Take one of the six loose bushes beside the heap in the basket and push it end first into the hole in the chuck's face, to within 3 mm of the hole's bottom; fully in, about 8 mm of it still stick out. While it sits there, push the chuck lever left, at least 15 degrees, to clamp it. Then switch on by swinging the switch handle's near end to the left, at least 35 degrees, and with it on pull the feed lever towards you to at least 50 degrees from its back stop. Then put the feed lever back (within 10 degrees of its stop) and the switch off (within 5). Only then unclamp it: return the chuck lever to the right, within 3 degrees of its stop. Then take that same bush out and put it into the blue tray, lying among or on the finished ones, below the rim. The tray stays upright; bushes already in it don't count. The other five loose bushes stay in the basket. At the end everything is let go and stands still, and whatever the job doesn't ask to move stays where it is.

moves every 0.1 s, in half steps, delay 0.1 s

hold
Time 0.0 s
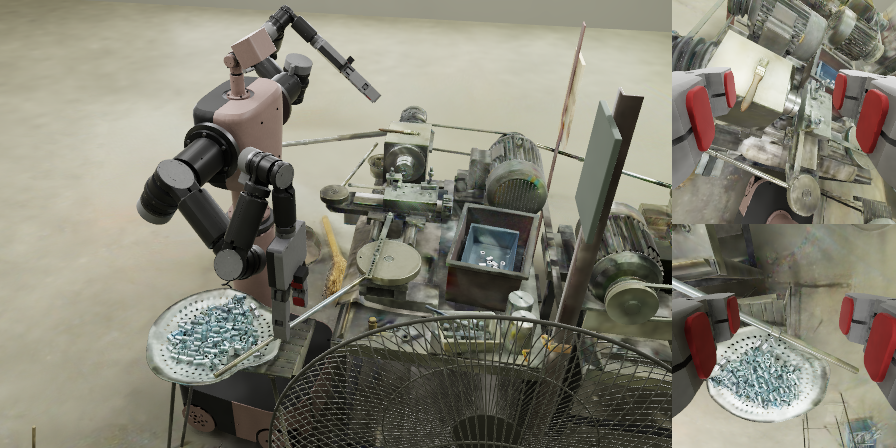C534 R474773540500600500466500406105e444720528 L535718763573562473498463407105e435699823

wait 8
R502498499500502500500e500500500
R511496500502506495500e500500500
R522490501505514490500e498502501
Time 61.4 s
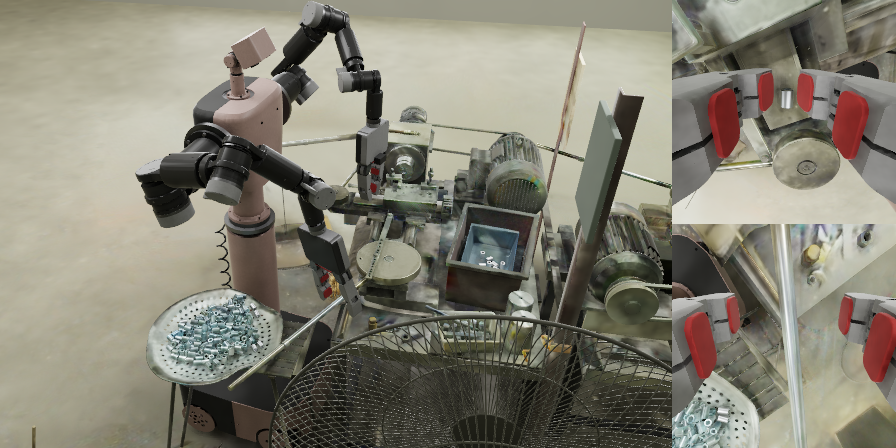C534 R505800585523597502565486425106e448662550 L529783704499600501444500417030e501648746

L502506495
L502508495
L502508495
L505506496
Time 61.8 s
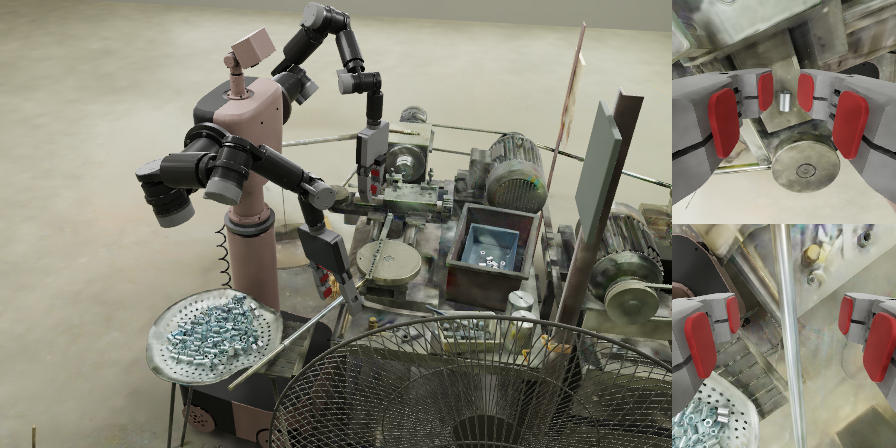C534 R505800585523597502565486425106e448662550 L530784704499600501443500418031e501648745

L503506497
L499506498
L500504500
L501504502
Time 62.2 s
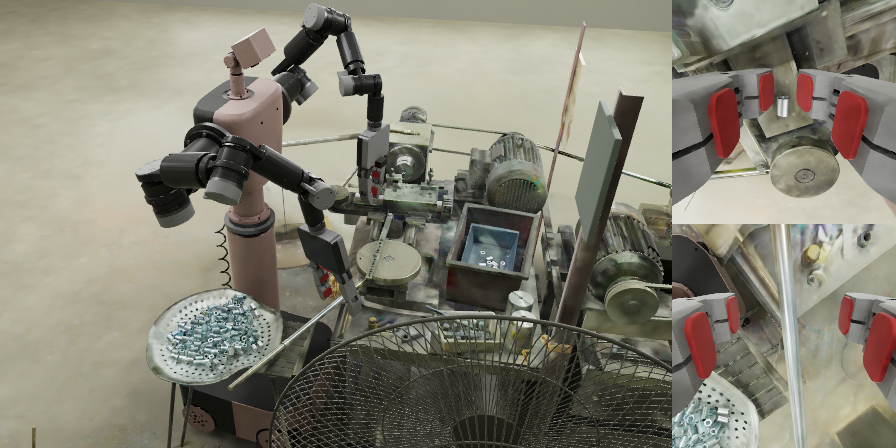C534 R505800585523597502565486425106e448662550 L530785703499600501444500417030e502649744

L499504503
L499504503
L498504501
hold
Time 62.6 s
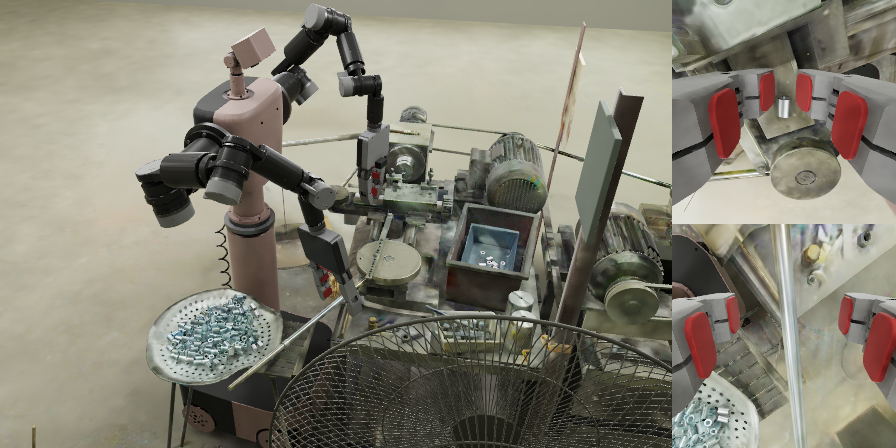C534 R505800585523597502565486425106e448662550 L530786703499600501444500417029e502649744

hold
L500500500500502500489
L501500502501502502489
hold
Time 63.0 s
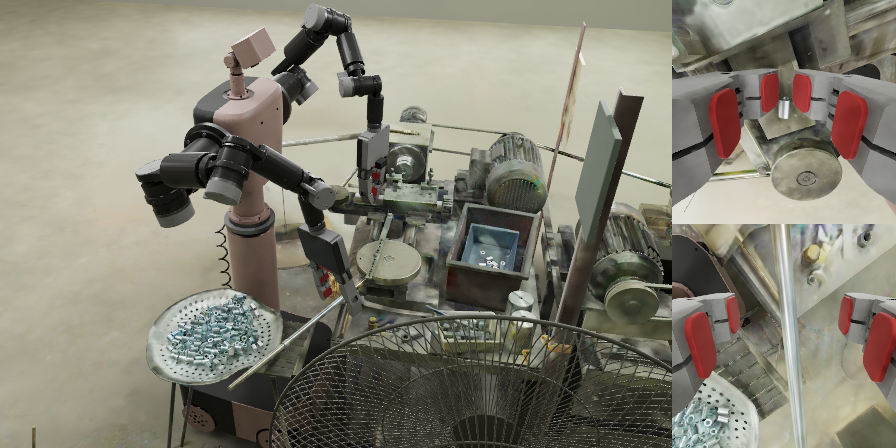C534 R505800585523597502565486425106e448662550 L530786703499600501443500418019e502649744

hold
hold
hold
hold
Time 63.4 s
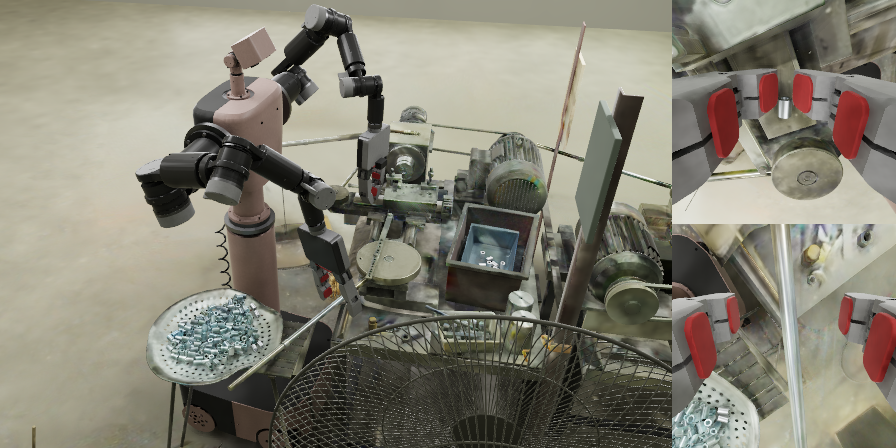C534 R505800585523597502565486425106e448662550 L530786703499600501443500418019e503650744

L500500500500500500493
L500500500500500500493
hold
hold
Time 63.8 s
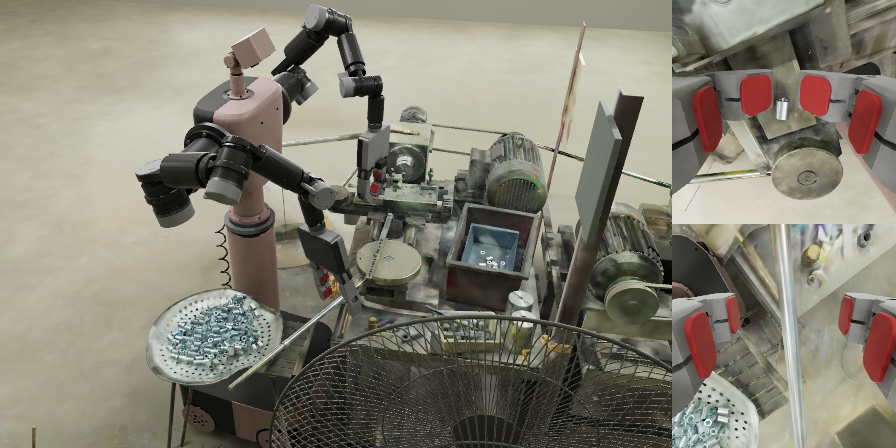C534 R505800585523597502565486425106e448662550 L530786703499600501443500418010e503650744

hold
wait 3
L500496500
L500492500
L499492498
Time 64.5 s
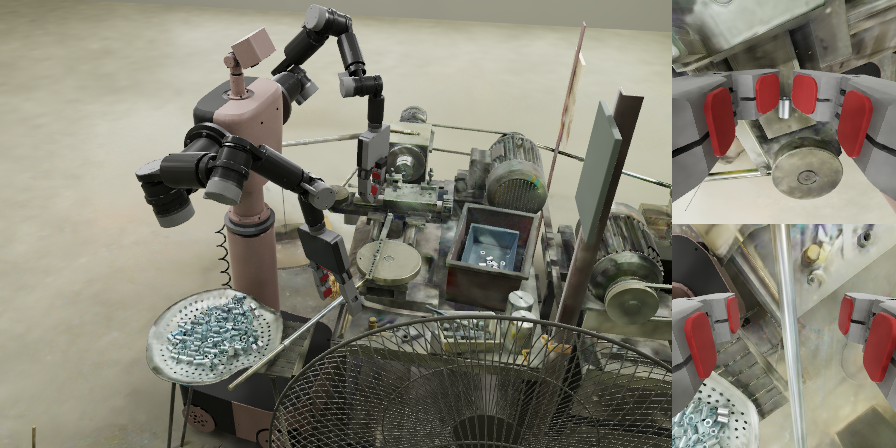C534 R505800585523597502565486425106e448662550 L530786704499600501443500418011e503649744

L499490498
L500482500
L502474499
L502472499
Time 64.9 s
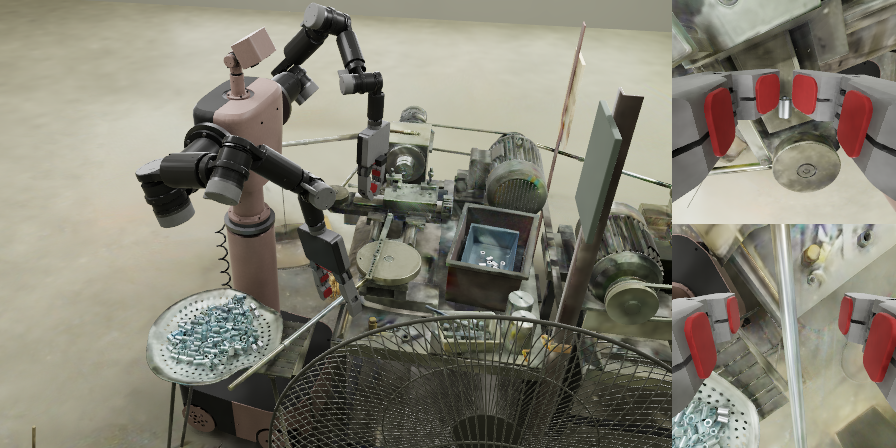C534 R505800585523597502565486425106e448662550 L530783704498600502443500418011e502649745

L501484497
L501484497
L500476500
L502472499
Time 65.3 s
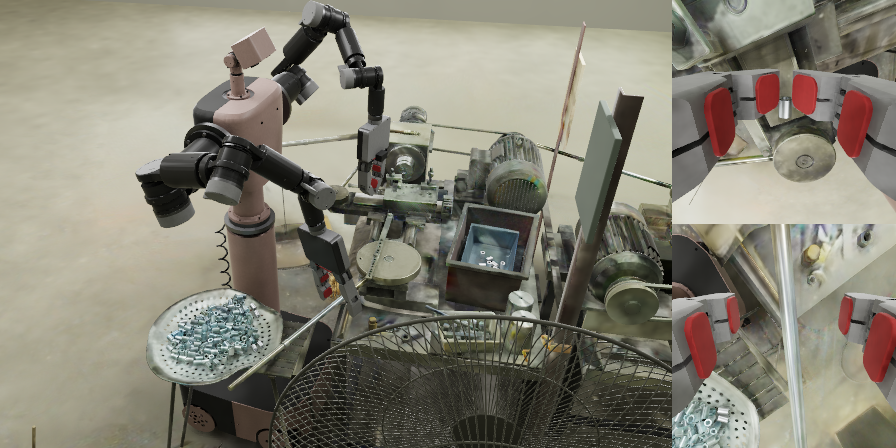C534 R505800585523597502565486425106e448662550 L530778704498600502443500418011e501647746

L499484498
L499496498
hold
hold
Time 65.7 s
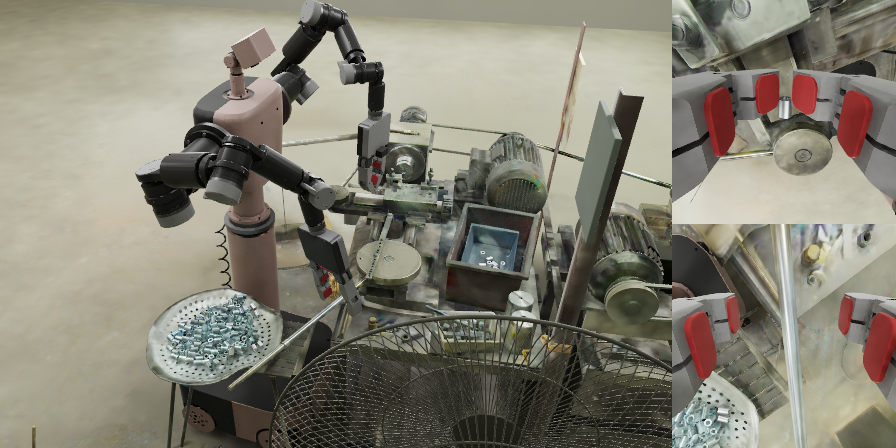C534 R505800585523597502565486425106e448662550 L530776703499600501443500418011e500647747

hold
L504496499497502499500e499498504
L509484497497510499500e502498510
L518470496497520499500e507502514
L526460495496526499500e512504521
L530450495493532498500e513504525
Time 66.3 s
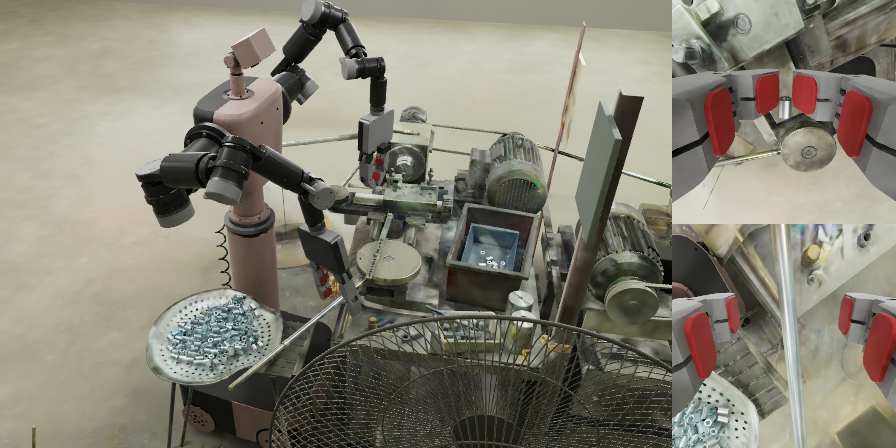C534 R505800585523597502565486425106e448662550 L533771703499600499434499425011e500647749

L534444500493536498500e513504529
L536440506493536498500e513506529
L536442512493534498500e511506530
L532444518493532498500e511506530
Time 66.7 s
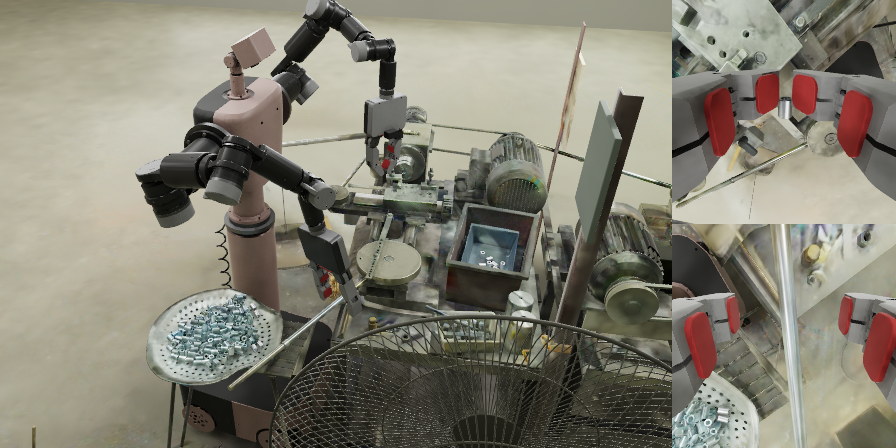C534 R505800585523597502565486425106e448662550 L540758704500600495416497446011e503647756

L526450520495528498500e508506529
L520458520495522498500e506506523
L515470518496516499500e505504519
L510482511497510499500e503504509
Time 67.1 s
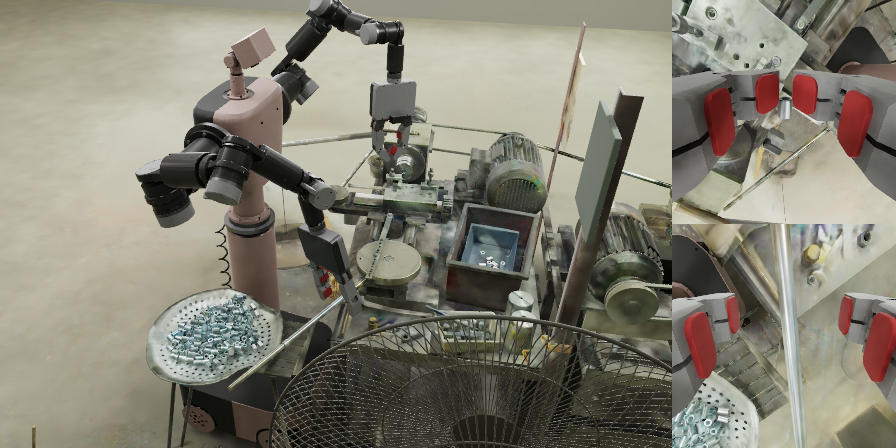C534 R505800585523597502565486425106e448662550 L545749708499600491407496464011e505649761

L503494503e501502504
hold
hold
hold
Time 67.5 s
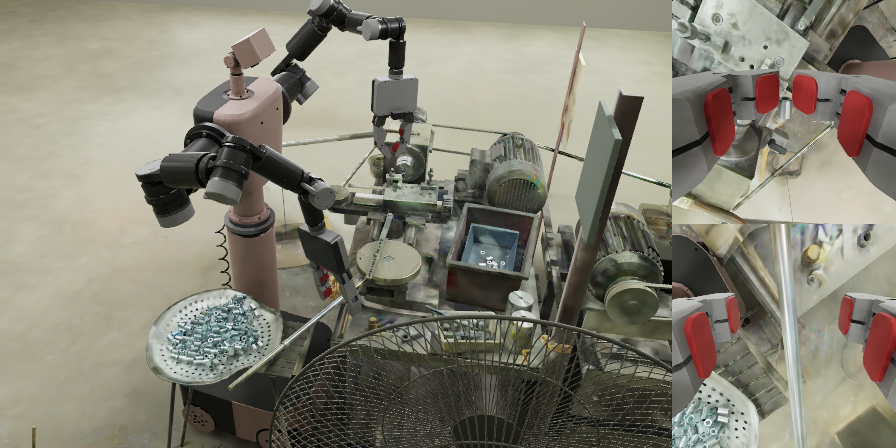C534 R505800585523597502565486425106e448662550 L547747709500600490406496467011e505649762

hold
L501502502500502500500e503502497
L506506504502510499500e507504495
L514512510504522499500e510508492
L520520514504532499500e514510491
L523524517505536496500e514512491
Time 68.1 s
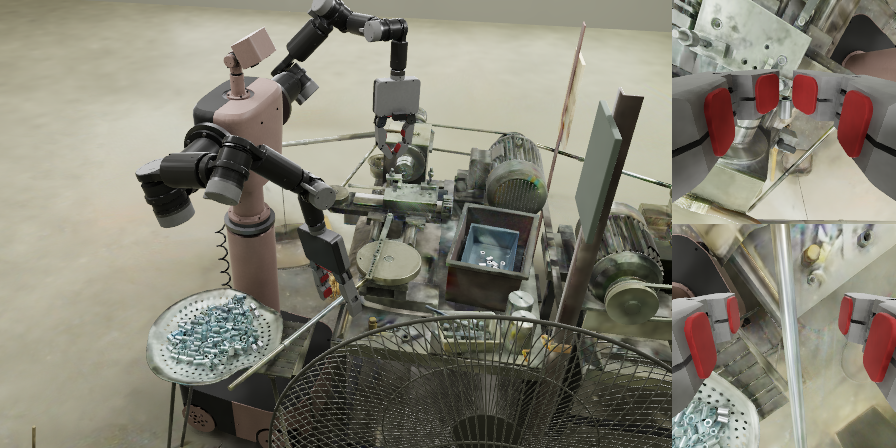C534 R505800585523597502565486425106e448662550 L549749711499600492402498479011e507650761

L524526519505540496500e514512491
L525528521506542498500e517514488
L525528523508540499500e517516488
L520526520506538500500e515516488
